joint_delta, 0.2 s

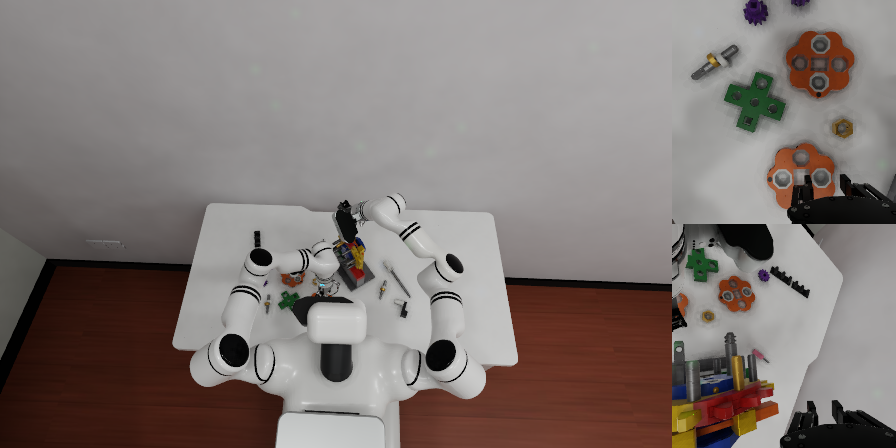R joints 71 101 75 55 58 -66 98, 533 8 241, 42 40 -82, 73 39 56, 23. L joints -78 -109 -20 -52 -84 61 58, 328 61 33, 1 3 -100, 85 -52 -1, 38. Camera -157 -18 1373, 50 3 -87, 4 -100 -2

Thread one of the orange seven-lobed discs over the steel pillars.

R500500500500500500500501 L506492502512502494506499
